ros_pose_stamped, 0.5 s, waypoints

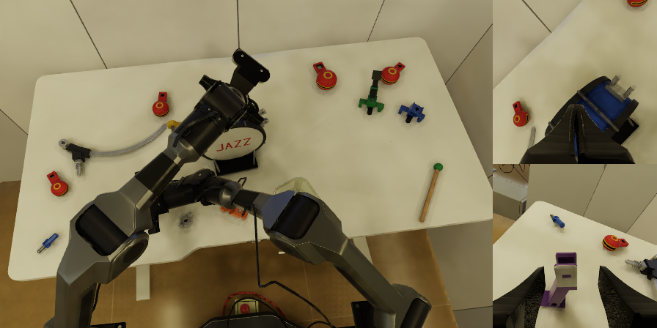R 279 260 65, -6 94 -32, 92 18 34, 54. L 457 -22 222, 62 -10 -78, -55 -77 -33, 0. Camera -7 -15 868, 43 -3 -90, -7 -100 -1
right_pose: {position: {x: 0.2791, y: 0.2605, z: 0.0654}, orientation: {x: -0.438, y: -0.686, z: -0.469, w: 0.343}}
right_gripper: {position: 0.0539}
left_pose: {position: {x: 0.4567, y: -0.0225, z: 0.2221}, orientation: {x: -0.883, y: 0.334, z: -0.324, w: 0.064}}
left_gripper: {position: 0.0000}

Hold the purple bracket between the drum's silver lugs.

right_pose: {position: {x: 0.2739, y: 0.2679, z: 0.0642}, orientation: {x: -0.436, y: -0.691, z: -0.461, w: 0.345}}
right_gripper: {position: 0.0112}
left_pose: {position: {x: 0.4570, y: -0.0218, z: 0.2221}, orientation: {x: -0.883, y: 0.333, z: -0.325, w: 0.064}}
